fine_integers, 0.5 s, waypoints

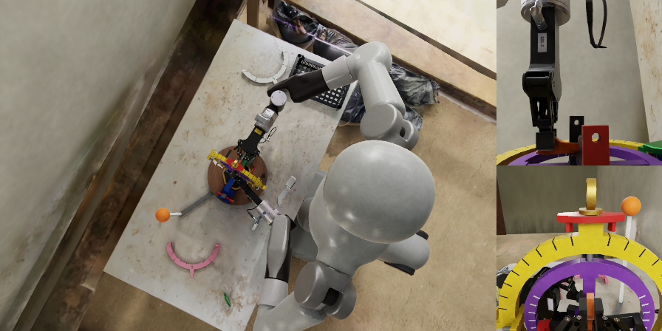R 356 -23 240, 13 99 2, 99 -13 0, 7. L 355 35 202, 92 -38 0, 1 1 -100, 18. Camera 256 127 1434, 6 -12 -99, -91 -42 0
35648,-2292,23982,-12880,-11328,-13152,719,35457,3527,20204,-9824,14958,-14827,1780

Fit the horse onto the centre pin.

35656,-2170,22704,-12896,-11335,-13114,0,35558,3598,20213,-9747,15111,-14820,0
